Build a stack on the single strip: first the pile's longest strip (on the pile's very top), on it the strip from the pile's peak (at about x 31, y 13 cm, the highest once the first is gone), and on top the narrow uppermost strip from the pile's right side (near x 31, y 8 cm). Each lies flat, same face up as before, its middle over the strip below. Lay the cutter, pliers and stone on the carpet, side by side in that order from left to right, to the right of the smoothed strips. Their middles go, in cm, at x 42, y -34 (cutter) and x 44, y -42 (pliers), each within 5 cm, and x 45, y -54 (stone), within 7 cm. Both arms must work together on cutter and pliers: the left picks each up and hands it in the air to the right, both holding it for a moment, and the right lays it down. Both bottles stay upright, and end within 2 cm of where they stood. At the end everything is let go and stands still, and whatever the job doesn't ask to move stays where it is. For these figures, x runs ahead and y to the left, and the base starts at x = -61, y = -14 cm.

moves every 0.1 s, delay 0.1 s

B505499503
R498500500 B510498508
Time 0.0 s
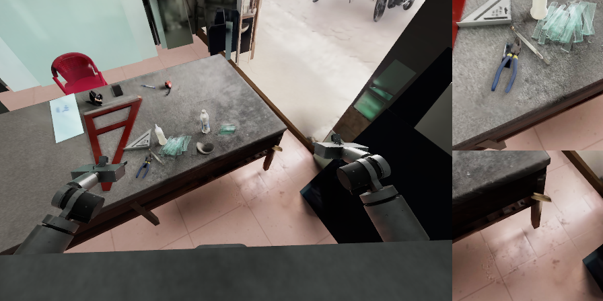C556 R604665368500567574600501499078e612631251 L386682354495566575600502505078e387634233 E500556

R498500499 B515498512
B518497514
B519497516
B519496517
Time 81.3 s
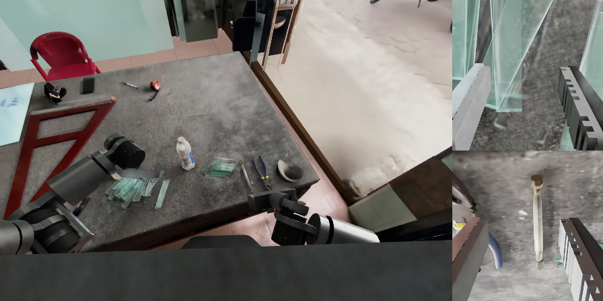C556 R533685325491589544402500481030e594628259 L413697346502600503600498499031e387616284 E500556

L496511512
L499511505
L500508502
L500504500
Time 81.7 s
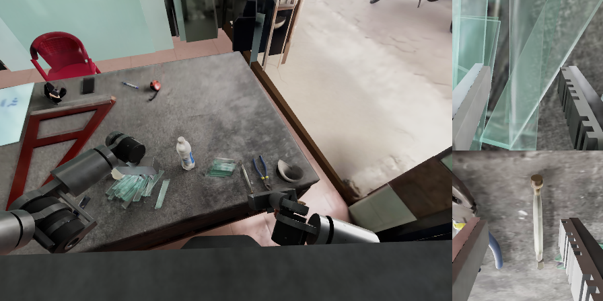C556 R533685325491589544402500481030e594628259 L411701350502600503600498500031e388612289 E500556

hold
hold
hold
L500501499500499500494
L500502499500499500494
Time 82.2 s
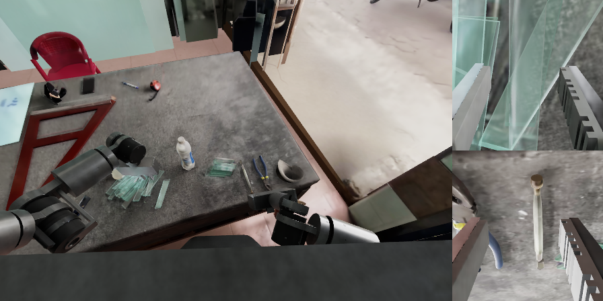C556 R533685325491589544402500481030e594628259 L411702350502600503600498500029e389612289 E500556

L500503499
L501502499
L500502498
L500502498
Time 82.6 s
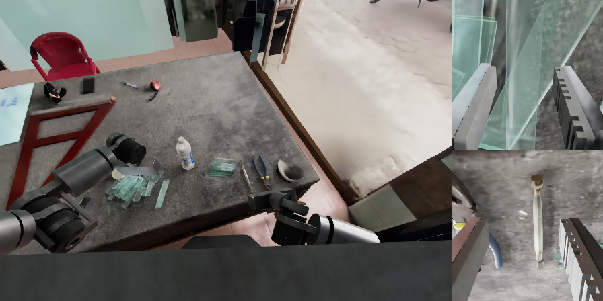C556 R533685325491589544402500481030e594628259 L412702350503600503600497501026e389612289 E500556

L500503498
L500503499
L500502499
L500502498
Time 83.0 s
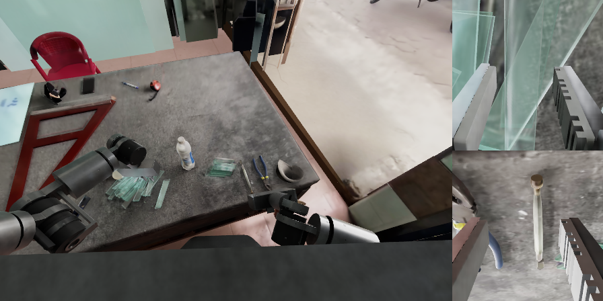C556 R533685325491589544402500481030e594628259 L412703349503600503600497501026e389613288 E500556

L500502498
Le495498502
L500502500e495498503
L500502499
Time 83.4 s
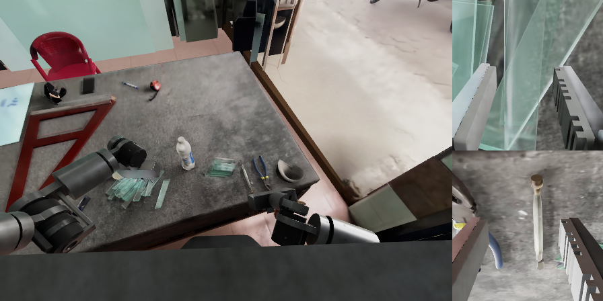C556 R533685325491589544402500481030e594628259 L412704348502600503600497501026e388613288 E500556

L500502499
L500503499
L500503499
L500502499
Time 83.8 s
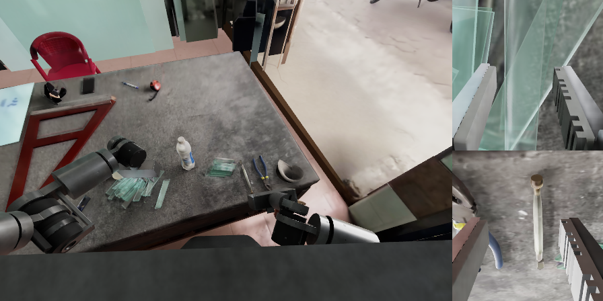C556 R533685325491589544402500481030e594628259 L412705349503600503600497501026e387613288 E500556

L500502499
L500503499
L500503499
hold
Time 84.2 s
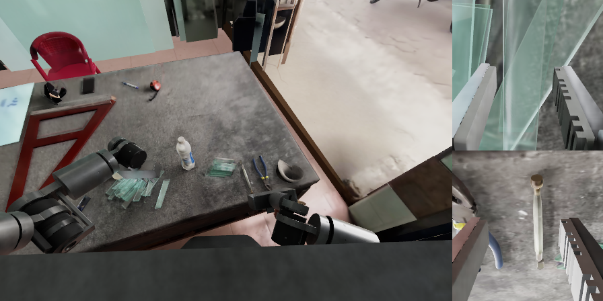C556 R533685325491589544402500481030e594628259 L412706348503600503600497501026e388613288 E500556

L500502499
L500503499
L500503500
L500502500
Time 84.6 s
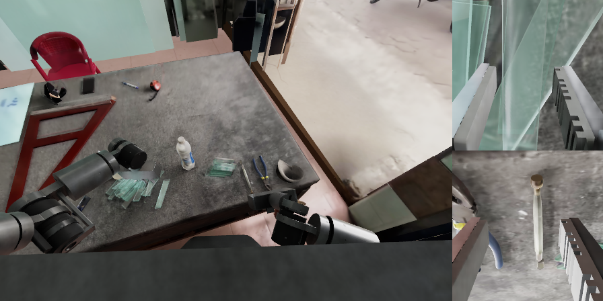C556 R533685325491589544402500481030e594628259 L412707348503600503600497501026e388613288 E500556

L500502499
L500503500
L500503500
L501502500
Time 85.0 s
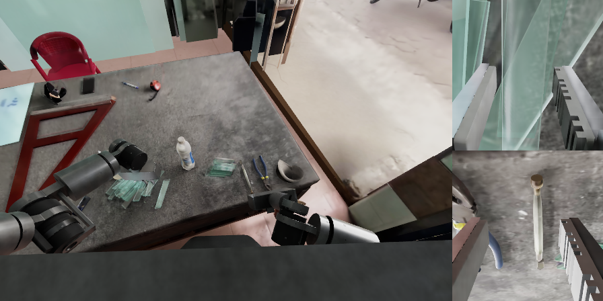C556 R533685325491589544402500481030e594628259 L412708347503600503600497501026e388613288 E500556

Le496498503
Le496498502
hold
hold
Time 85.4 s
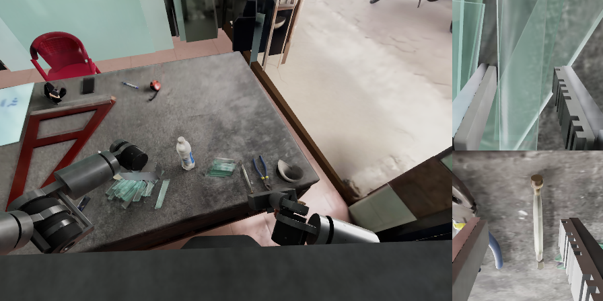C556 R533685325491589544402500481030e594628259 L412708348503600503600497501026e388612289 E500556

hold
hold
L500500500500500500474
L500500499500500500474
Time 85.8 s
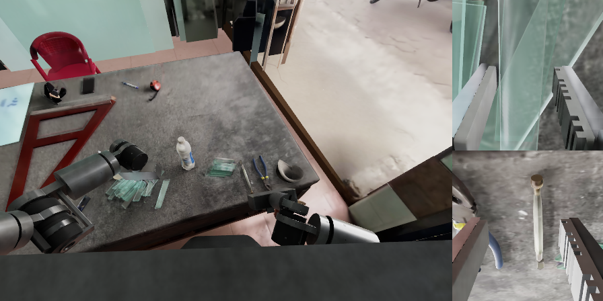C556 R533685325491589544402500481030e594628259 L412708348503600503600497501021e388612289 E500556

L500500500500500500484
L499501500500500500484
L500500500500500500485
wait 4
L502492499
L503484497500501500490
